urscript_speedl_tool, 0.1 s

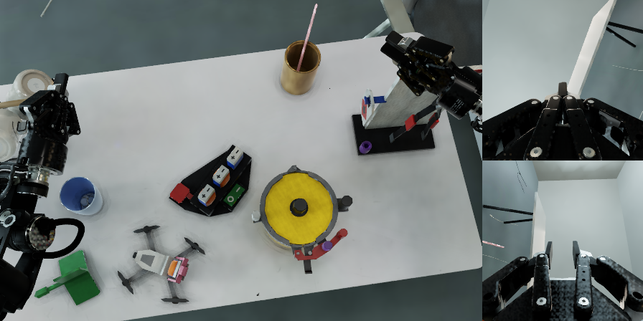R 250 793 423, -77 3 64, -1 -100 4, 32. L -311 843 380, 13 0 99, 35 94 -4, 0. Camera 1219, 0 96 27, 100 0 0

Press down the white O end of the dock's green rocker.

speedl(in_tool([0.107, -0.020, 0.001, 0.32, 0.40, -0.46]), a=5) # right
rq_move(164) # right
speedl(in_tool([0.064, 0.111, -0.038, -0.32, 0.04, 0.05]), a=5) # left
rq_move(255) # left
